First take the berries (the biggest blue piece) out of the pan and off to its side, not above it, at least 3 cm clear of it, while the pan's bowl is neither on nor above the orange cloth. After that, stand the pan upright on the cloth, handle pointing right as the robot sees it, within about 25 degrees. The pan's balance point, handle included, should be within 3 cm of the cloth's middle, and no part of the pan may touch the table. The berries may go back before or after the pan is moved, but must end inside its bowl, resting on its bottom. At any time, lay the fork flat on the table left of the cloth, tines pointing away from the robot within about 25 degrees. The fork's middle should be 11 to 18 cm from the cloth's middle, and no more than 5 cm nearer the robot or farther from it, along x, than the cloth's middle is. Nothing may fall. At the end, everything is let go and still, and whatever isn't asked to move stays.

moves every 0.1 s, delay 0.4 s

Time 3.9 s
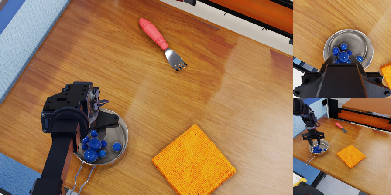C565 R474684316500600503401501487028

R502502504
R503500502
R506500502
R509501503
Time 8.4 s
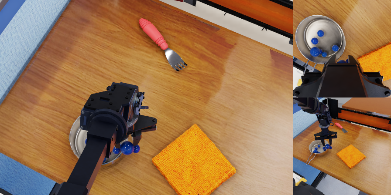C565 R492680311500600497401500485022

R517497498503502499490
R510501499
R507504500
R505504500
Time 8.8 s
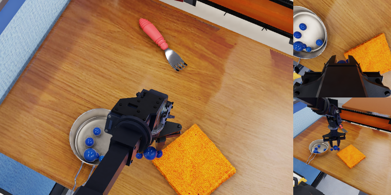C565 R501680309501600500401501484022

R504503499
R504503500
R504503500
R504503500
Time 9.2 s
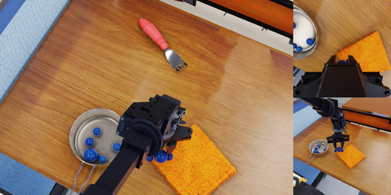C565 R503683309501600500401501484022

R504501500
R503498500
R502496501
R501496502
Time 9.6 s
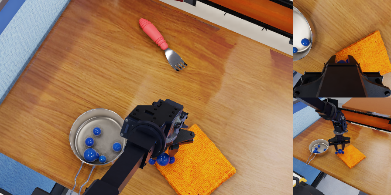C565 R505686309501600500401501484022

R501496502
R502496501
R501496501
R501497501
R500498501
hold
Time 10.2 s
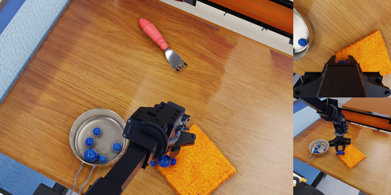C565 R505687308501600500401501484022

R499488502
R499476503
R486475507
R474478513
R476485512
R472492512
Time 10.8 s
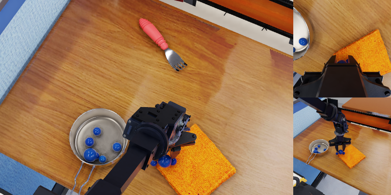C565 R504684307500600498401500485022

R467496513
R466497513
R465502512
R465506511
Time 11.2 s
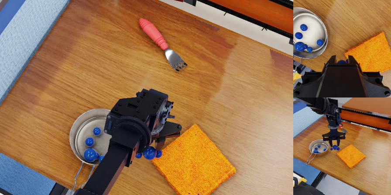C565 R497679310500600500401500488022

R471507509
R484514505
R494520502
R497521499
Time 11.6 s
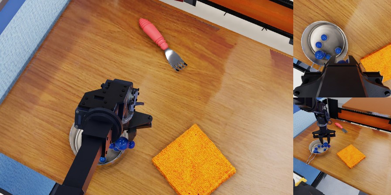C565 R484679314500600500401500488022

R497517498
R498513497
R498511498
R498511498
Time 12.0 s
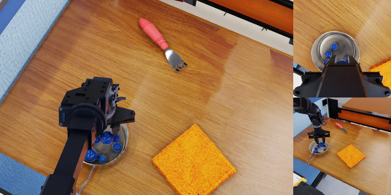C565 R480683318500600504401501486022

R499511498
R499510498
R499510498
R499510498
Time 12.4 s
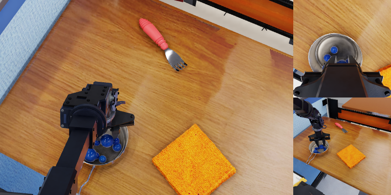C565 R480687317500600503401501486022

R499507498
R499505498
R499505499
R499505499
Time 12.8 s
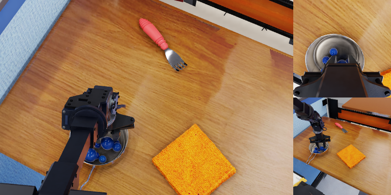C565 R480690317500600503401501486022

R499504498
R498504498
R499503499
R499503499
R499502499
R499502499
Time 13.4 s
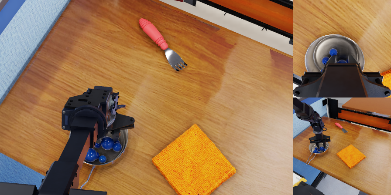C565 R480690317501600503401501486022

R499502499
R499502499
R500502499
R500502499
R499502499
R499502499
R500502499
R500502499499500500514
R499502499499500500506
R499502499
R500496501
R501495502
R500496502
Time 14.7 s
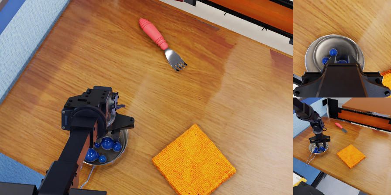C565 R480692317500600501401501486030

R501498501
R501487502
R501475502
R499463501502503500517
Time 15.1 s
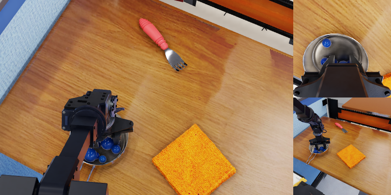C565 R479692316500600500401500486028

R498457500503506500517
R495471493503511500510
R492488486503515500500
R490497481501516500500
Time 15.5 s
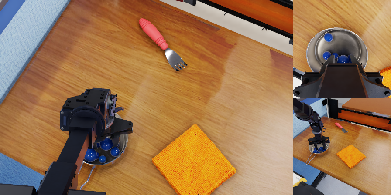C565 R479686314500600497401500488034

R489500478500516500500
R489501480501516500500
R489502480501516500500
R494501488501509500500
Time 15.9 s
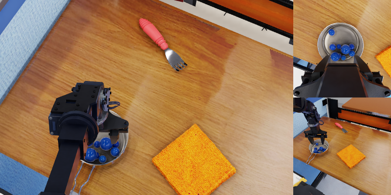C565 R477679310500600499400500509044

R495502490501506499500
R494503489501509500500
R494504488501508500500
R495502493502505500500
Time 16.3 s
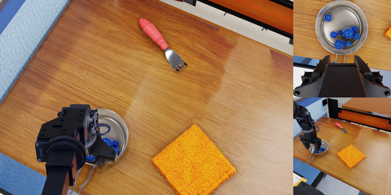C565 R473680303500600499405500530044

R496503495501503500500
R498505496501503500500
R498506496501502500500
R498506496500502500500
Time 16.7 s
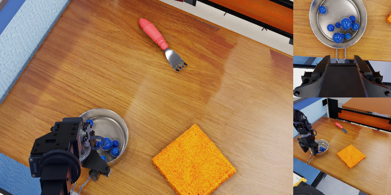C565 R471681299500600499409500541044

R498506495500503500500
R499506496
R499504497
hold
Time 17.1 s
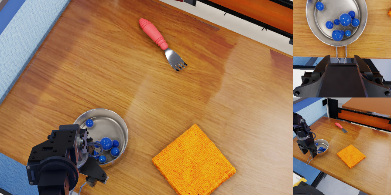C565 R470683298500600500410500544044

hold
hold
R502507505
R504514510
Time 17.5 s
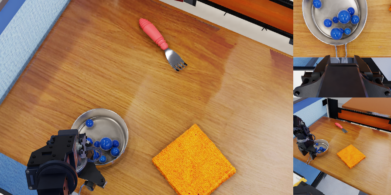C565 R470684297500600501411500546044

R506518511499499500500
R506519512
R505512507498499500460
R503505504499500500460
R502501502500500500470
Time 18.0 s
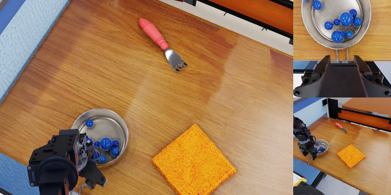C565 R470689299500600500411500545044

R502500502500501500478
R502500502500501500478
R502501502500501500478
R501490501
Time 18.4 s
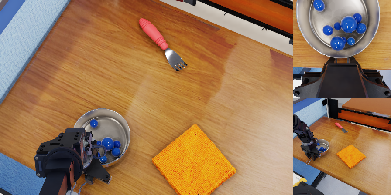C565 R471692300500600499410501543023

R501479500
R500473500
R499468504504500500490
R499477506505499501490
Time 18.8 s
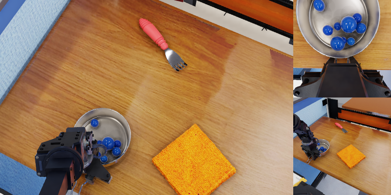C565 R472692300500600498410501544023

R499488505504499501490
R499494503
R499495503
R499495503
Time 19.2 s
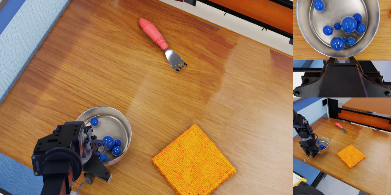C565 R472684299501600496410502544023

R499495503
R500495503
R500497502
hold
hold
